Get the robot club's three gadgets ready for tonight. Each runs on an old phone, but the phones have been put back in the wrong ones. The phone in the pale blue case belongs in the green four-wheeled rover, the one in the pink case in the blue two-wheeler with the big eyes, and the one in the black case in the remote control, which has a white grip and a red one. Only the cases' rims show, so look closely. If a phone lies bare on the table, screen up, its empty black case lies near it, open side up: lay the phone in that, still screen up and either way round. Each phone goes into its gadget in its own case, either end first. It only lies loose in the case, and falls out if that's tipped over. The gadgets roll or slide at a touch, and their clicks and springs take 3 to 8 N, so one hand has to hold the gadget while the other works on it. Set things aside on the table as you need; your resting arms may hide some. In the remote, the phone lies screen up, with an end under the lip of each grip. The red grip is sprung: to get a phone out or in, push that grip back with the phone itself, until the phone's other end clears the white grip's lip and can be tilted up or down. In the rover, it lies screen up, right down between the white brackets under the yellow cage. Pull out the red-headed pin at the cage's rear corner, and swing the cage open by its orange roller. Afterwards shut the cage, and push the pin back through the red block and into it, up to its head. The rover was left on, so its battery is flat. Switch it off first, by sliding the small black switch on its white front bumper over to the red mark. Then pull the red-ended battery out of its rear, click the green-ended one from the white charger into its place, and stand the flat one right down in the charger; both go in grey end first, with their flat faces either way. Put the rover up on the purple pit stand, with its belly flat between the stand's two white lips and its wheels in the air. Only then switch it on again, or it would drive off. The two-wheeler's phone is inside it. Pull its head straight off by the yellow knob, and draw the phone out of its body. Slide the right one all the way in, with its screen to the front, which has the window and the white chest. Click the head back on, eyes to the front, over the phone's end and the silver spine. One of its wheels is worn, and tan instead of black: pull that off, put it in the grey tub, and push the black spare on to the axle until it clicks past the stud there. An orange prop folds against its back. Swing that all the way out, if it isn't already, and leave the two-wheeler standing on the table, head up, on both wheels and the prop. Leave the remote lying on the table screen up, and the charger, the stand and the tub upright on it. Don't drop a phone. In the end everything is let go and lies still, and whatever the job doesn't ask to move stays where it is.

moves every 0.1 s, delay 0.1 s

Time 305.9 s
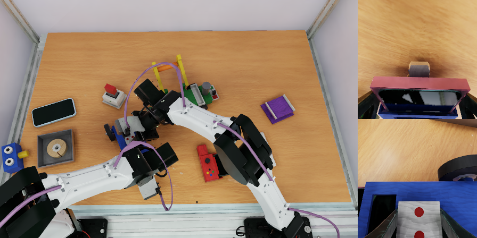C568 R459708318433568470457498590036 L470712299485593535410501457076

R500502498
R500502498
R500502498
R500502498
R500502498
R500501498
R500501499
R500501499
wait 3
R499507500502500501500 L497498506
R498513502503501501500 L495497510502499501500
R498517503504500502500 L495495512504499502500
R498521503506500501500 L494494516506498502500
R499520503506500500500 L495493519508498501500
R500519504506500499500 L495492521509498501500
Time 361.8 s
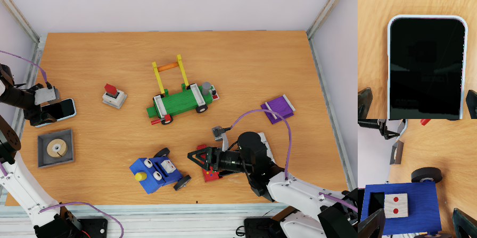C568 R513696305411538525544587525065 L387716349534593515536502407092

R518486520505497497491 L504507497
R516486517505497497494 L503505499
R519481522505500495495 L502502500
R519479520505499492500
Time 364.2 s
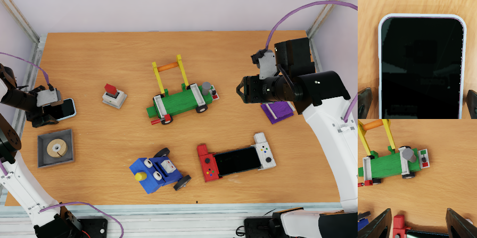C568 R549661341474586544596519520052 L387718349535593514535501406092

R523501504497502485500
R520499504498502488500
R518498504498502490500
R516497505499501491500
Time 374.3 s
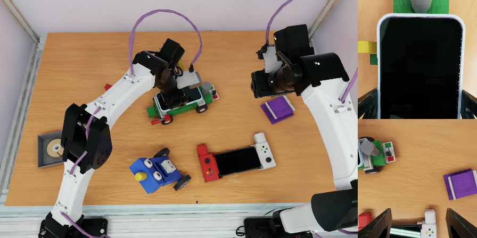C568 R558662344492591541598500518052 L502701356534593514535501406076

L500502500
L500502500
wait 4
L500505500
L500507501
L500508501
L500511501
L500514501499500501490
L500515501
L501514502
L501513502
L501513502
L501513502
L501513502
L501513502
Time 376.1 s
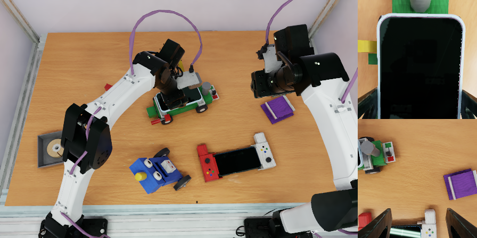C568 R558662344492591541598500518052 L502701356534593514535501406076

L500513501
L500511500
L499507500
hold
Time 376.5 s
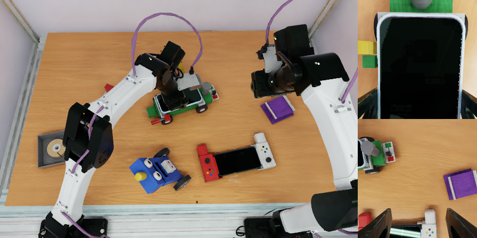C568 R558662344492591541598500518052 L502705356533593512535500406076

L500498501
L500497500
L500497500
L500497500
L500497500
L500497500
L500498500
L500498500
L500498500
L500500500
L500503500
L500505500
L501507499
L501505500
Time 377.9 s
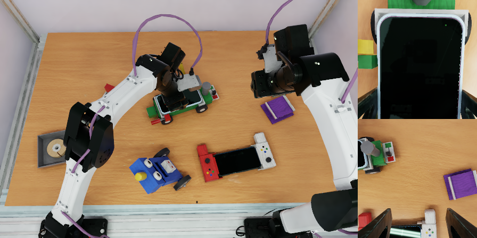C568 R558662344492591541598500518052 L502706356533594512535500406076

L501503501
hold
hold
hold
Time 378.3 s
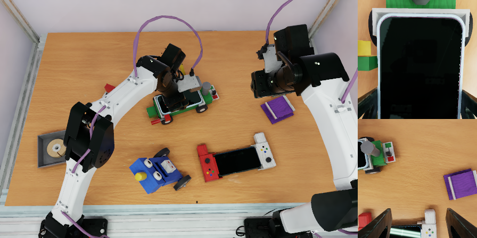C568 R558662344492591541598500518052 L502706356533593513535500406076

L499503500
L499503500
L499503500500500500518
L500501500500500500518
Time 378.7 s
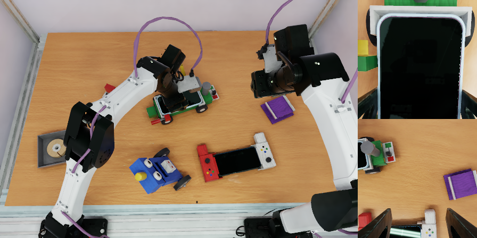C568 R558662344492591541598500518052 L502707356533593513535500406077

L499500500500500500515
hold
L498501498
L498501498
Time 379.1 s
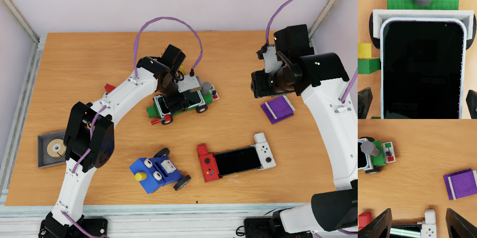C568 R558662344492591541598500518052 L503707357534593514535501406092

L498501498
L498501498
L498489498
L498476497
L498464499
L498455500
L495455505503499503473
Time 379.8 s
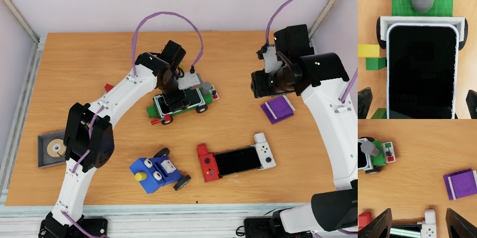C568 R558662344492591541598500518052 L503696358535592516535503406087

L490460508505499506473
L486473512506498509460
L485489514507498511474
L482508519508498514483
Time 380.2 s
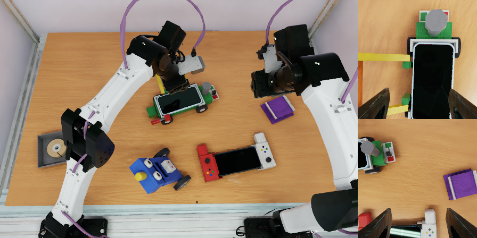C568 R558662344492591541598500518052 L502682362533591527537514408042

L480518524510498516500
L481522533515498516500
L482521539518498516500
L487519535516498512500
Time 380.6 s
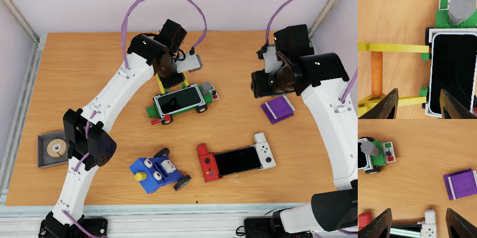C568 R558662344492591541598500518052 L497688368519591536535528411041

L489513535517499510500
L491511533516499508500
L490511531515499508500
L493503525513499506500
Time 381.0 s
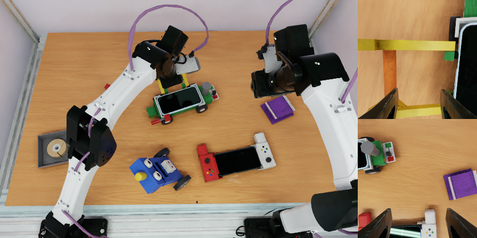C568 R558662344492591541598500518052 L495693374512588545532540414041

L495499523512499504500
L495499521511499504500
L494500520510499504500
L494500518510499504500
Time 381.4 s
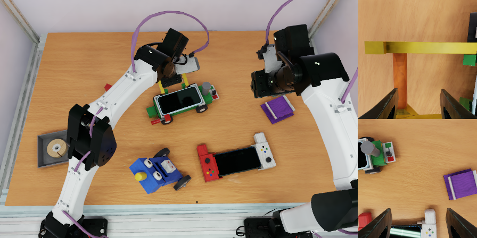C568 R558662344492591541598500518052 L494694378509585551530547417041

L494500518509499504500
L494501518509498504500
L494498517509498503500
L495499515507498502500
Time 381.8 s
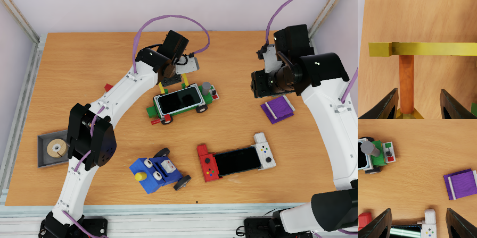C568 R558662344492591541598500518052 L494694380507583555529551419041

L495501511505499502500
L496498510505499501500
L496498509504499501500
L495498508504499501500
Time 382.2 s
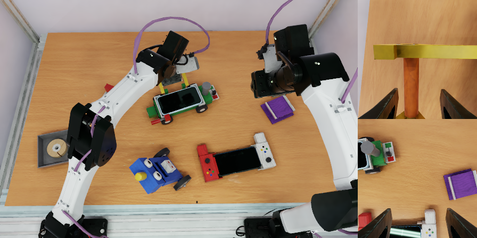C568 R558662344492591541598500518052 L494695381507582557529553420041

L495497508504498501500
L496497507503499501500
L496497505
L497498504
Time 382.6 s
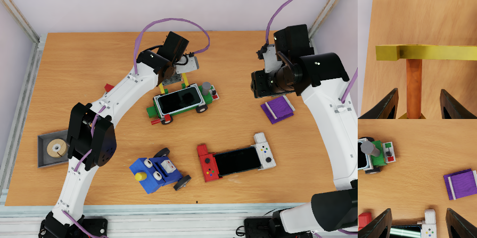C568 R558662344492591541598500518052 L493695382506581559528555421041

L497498503
L498499502
hold
hold
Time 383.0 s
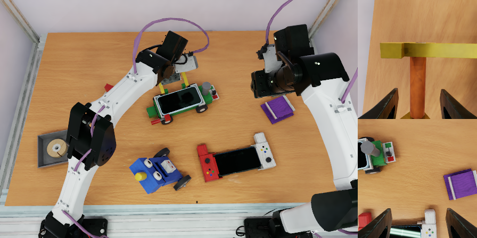C568 R558662344492591541598500518052 L492695383505580559529556422041

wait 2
L502504504
L502508507
L502508507
L502515508
L501521507
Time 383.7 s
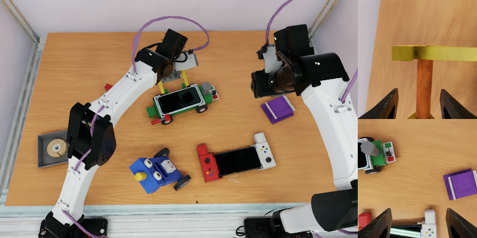C568 R558662344492591541598500518052 L493694385506579561529557423041

L502520506
L502519506
L502516506
L502514506
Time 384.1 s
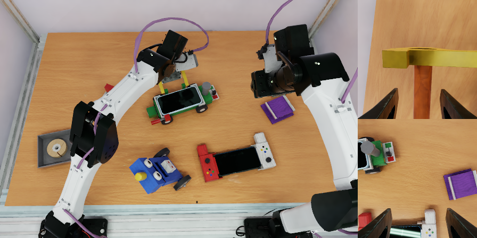C568 R558662344492591541598500518052 L493697386505580560529557423041

L501516506
L502517506
L502517505
L502515504
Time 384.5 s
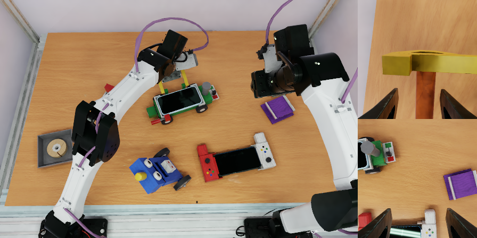C568 R558662344492591541598500518052 L493698388505580560529557423041

L502513502
L502510502
L502510501
L502510501
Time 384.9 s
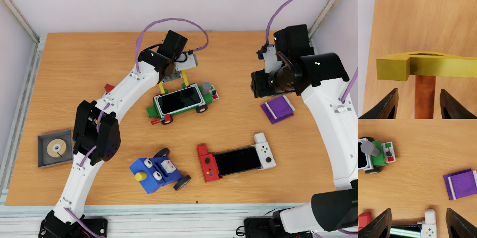C568 R558662344492591541598500518052 L493699388505580560529557423041

L502511501
L502510501
L502507500
L501503499
hold
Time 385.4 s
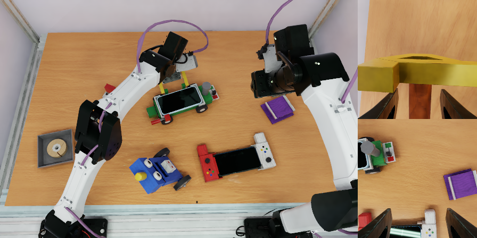C568 R558662344492591541598500518052 L493702388504580559529556422041

L501498499
L501498499
L501498499
hold
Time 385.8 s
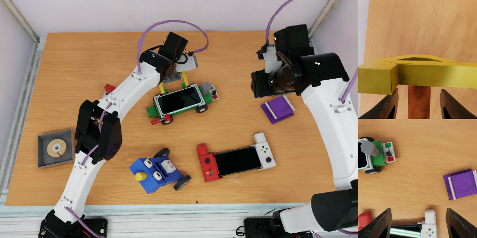C568 R558662344492591541598500518052 L493702388505580559529556422041

L500498499
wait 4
L500498500500500500466
L500499500500500500466
L500498500500500500480
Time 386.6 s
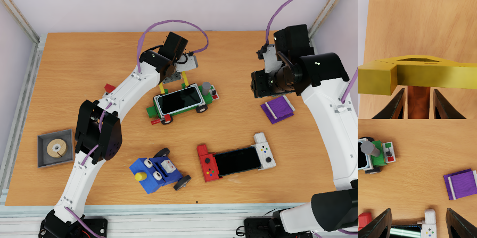C568 R558662344492591541598500518052 L493702388505580559529556422019

L500499499500500500489
L500499499500500500489
L500499499500500500489
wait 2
L502493497
L503486494501500501490
L505477490
L506469486
L507461480
L510454474
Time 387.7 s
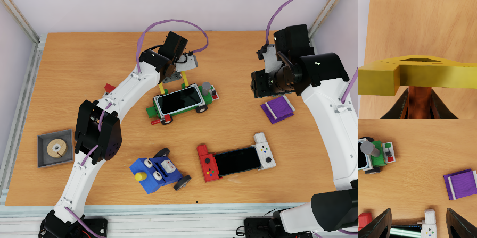C568 R558662344492591541598500518052 L493698387505581559529555422019

L513454468
L516458464
L516466461
L514475461
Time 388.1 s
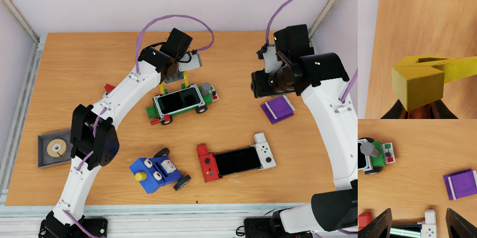C568 R558662344492591541598500518052 L497688378506580559528556422019

L512483461
L512488462
L513494463502498501490
L513499464503498501490
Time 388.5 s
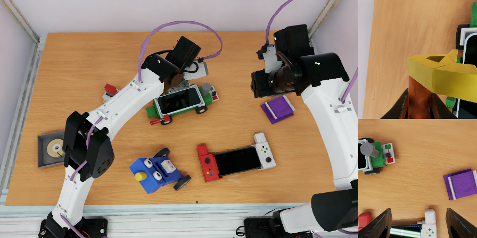C568 R558662344492591541598500518052 L501686366506581558528554421019

L512505467503498501490
L512509469503498501490
L511514473504498501490
L509516477504498501490
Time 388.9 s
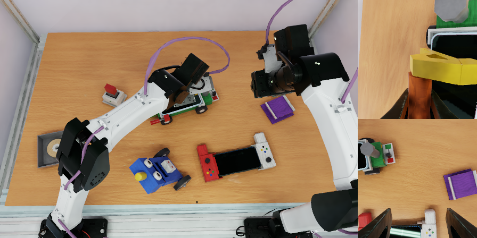C568 R558662344492591541598500518052 L504690357507581558527554421019

L506511484504498501490
L504509490504498501490
L502507494505497501490
L502507494505497501490
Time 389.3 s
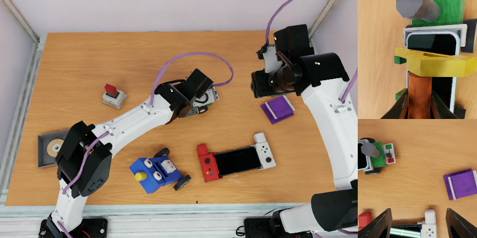C568 R558662344492591541598500518052 L506697352507582557527554420019

L502506496504497501490
L501503498504497501490
L501503499504497501490
L501505498504497501490
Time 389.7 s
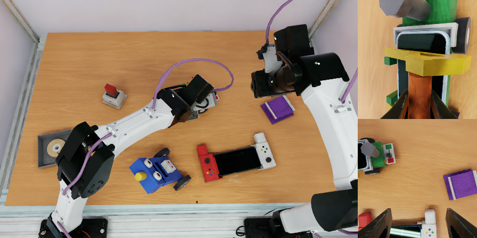C568 R558662344492591541598500518052 L507699351507581558527554420019

L501506498504497501490
L501507498504497501490
L501504499504497501490
L501501500504497501490
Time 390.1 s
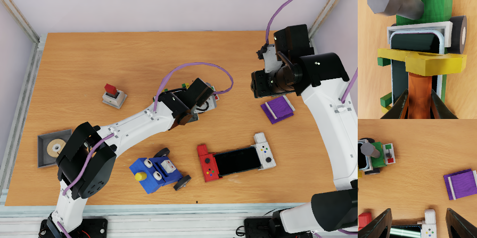C568 R558662344492591541598500518052 L507702350507581558527554421019

L501499501504497501490
L500499501504497501490
L501499501504497501490
L501499501503497501525
L500499501503498501525
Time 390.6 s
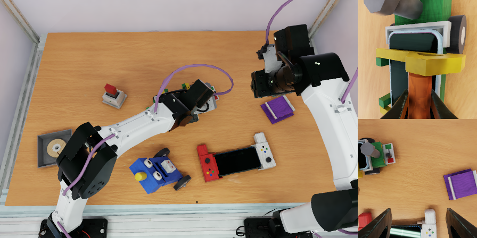C568 R558662344492591541598500518052 L507701350506580559527556422021

L500499500502498501521
hold
L500502499
L500502499
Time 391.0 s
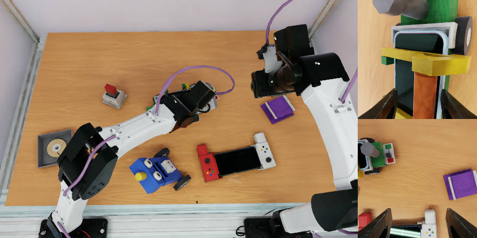C568 R558662344492591541598500518052 L507701351504579562529558424042

L500503499
L500503499
L500502499
L500502499
L500502499
L500502499
L500492491
L499482484
L495469480498502497500
L492455480498502493500
L487444484498502489491
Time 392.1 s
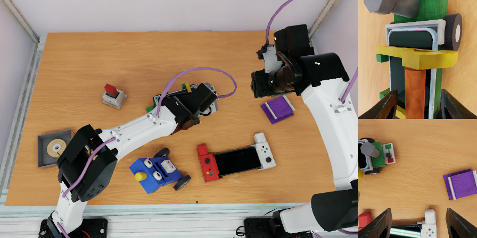C568 R558662344492591541598500518052 L507697347505580560527557422042

L485442488496503486491
L487461491496503489493
L483477493494503491493
L483486493493503491493
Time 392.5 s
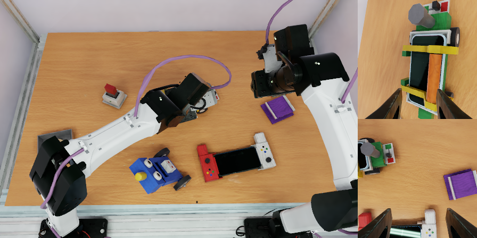C568 R558662344492591541598500518052 L505681345516578561533554422031

R489509506499498500500 L484492491493504491495
R479518511497497500500 L485489492494505489500
R469526517496495499500 L487487493496505488500
R471526517496496499500 L492488496498505489500
